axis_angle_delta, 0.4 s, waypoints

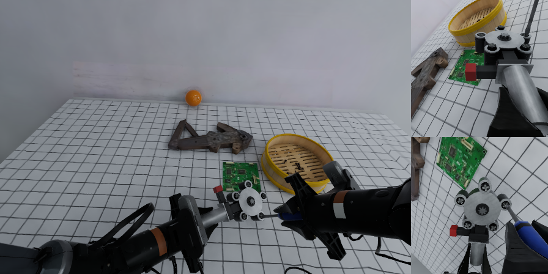R 198 -147 140, 35 31 -88, -76 -45 -46, 20. L 210 5 90, 55 -73 -41, -82 -36 -45, 29. Camera 23 30 512, 74 -2 -68, 1 -100 4

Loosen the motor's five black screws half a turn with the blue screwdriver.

right position: 0.2 0.2 -0.3; rotation: 0.51 0.26 -0.82 0.9; gripper: 0.0
left position: 0.0 0.0 0.0; rotation: 0.56 0.39 0.73 0.1; gripper: 0.0
